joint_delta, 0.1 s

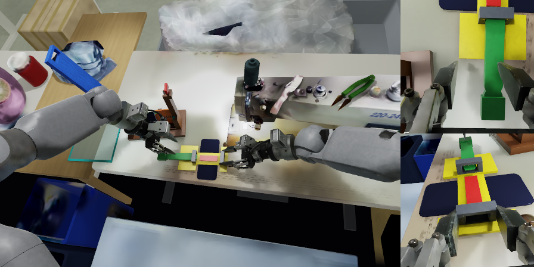R joints -153 -62 76 79 79 22 -27, 482 89 18, 3 88 -47, 100 -3 0, 42. L joints 125 51 -53 -77 -66 -11 50, 508 255 47, -2 -45 -89, -100 1 1, 45. Camera 154 -2 870, 44 18 -88, 8 -98 -16

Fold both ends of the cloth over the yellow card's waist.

R500500500500500500500458 L492568489481493579469490
